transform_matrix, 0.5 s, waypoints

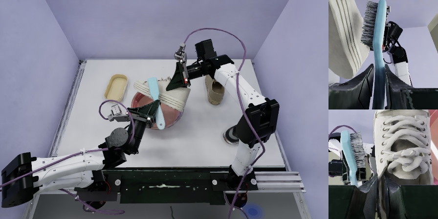R 327 -10 278, -12 95 -28, 34 -23 -91, 7. L 233 40 305, 94 -29 15, -14 5 99, 16. Camera -111 12 849, 50 0 -86, 0 -100 0
right matrix: 0.932 0.343 -0.119 0.327 0.205 -0.229 0.951 -0.010 0.299 -0.911 -0.284 0.278; gripper: 0.007
left matrix: 0.297 -0.137 0.945 0.233 0.955 0.050 -0.293 0.040 -0.007 0.989 0.146 0.305; gripper: 0.016

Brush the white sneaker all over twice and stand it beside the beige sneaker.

right matrix: 0.930 0.347 -0.118 0.328 0.205 -0.226 0.952 -0.009 0.304 -0.910 -0.282 0.279; gripper: 0.000
left matrix: 0.314 -0.106 0.943 0.236 0.938 -0.118 -0.326 0.031 0.146 0.987 0.062 0.269; gripper: 0.000
